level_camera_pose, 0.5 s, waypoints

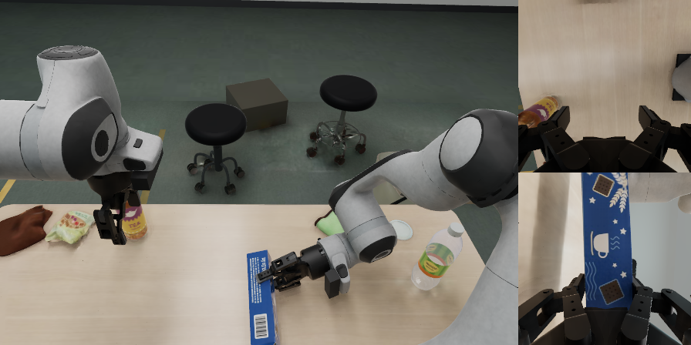R 37 767 437, -93 18 -33, -16 -98 -10, 49. L -227 537 428, 1 100 -2, -3 -2 -100, 85. Camera 839, 2 69 73, 100 -3 0
R509692359407518467484402490049 L443634357501600498497498400085

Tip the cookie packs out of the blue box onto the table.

R509678354405515471501413450049
